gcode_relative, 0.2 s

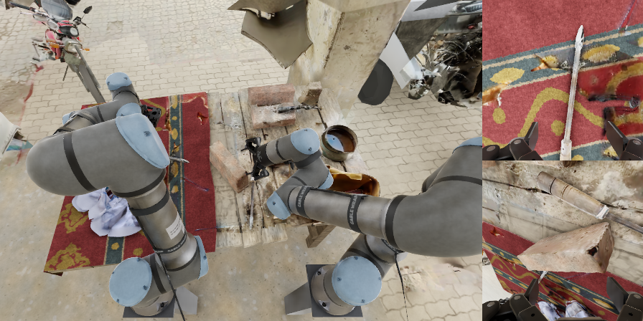R 417 -9 165, 26 55 -79, -88 -21 -43, 87. L 566 401 103, -4 -4 -100, -99 10 3, 88. Camera -106 16 990, 54 -1 -84, 0 -100 1

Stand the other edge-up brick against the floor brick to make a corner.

T1 G91 G1 X-0.1 Y-0.2 Z-0.3 A0.0 B0.0 C0.0 S87.2
T2 G91 G1 X-1.9 Y5.9 Z0.0 A0.5 B-0.5 C-1.3 S87.6
